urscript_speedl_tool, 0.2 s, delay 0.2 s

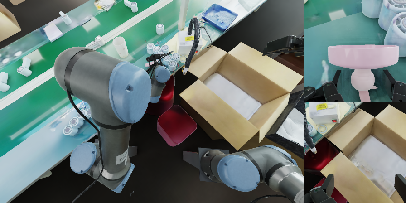R 377 330 275, 5 87 49, 99 0 -11, 87. L -46 727 522, -20 73 65, 96 0 29, 62. Camera 751, -7 93 35, 100 7 0

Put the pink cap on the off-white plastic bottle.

speedl(in_tool([0.000, 0.000, 0.000, 0.00, 0.00, 0.00]), a=5) # right
rq_move(1) # right
speedl(in_tool([-0.003, -0.001, 0.001, 0.00, 0.00, 0.00]), a=5) # left
rq_move(197) # left
